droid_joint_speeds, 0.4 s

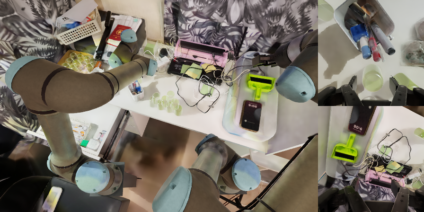R joints 45 -127 110 -96 -71 -42, 374 -368 431, 47 -1 -88, -1 100 -2, 67. L joints 65 -64 99 -126 -90 -14, 608 173 65, 1 1 -100, 18 98 1, 67. Camera -38 26 937, 44 1 -90, -1 -100 -2

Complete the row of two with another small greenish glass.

[0.00, 0.00, 0.00, 0.00, 0.00, 0.00, 0.24, 0.00, 0.05, 0.01, -0.05, -0.01, -0.01, 0.77]
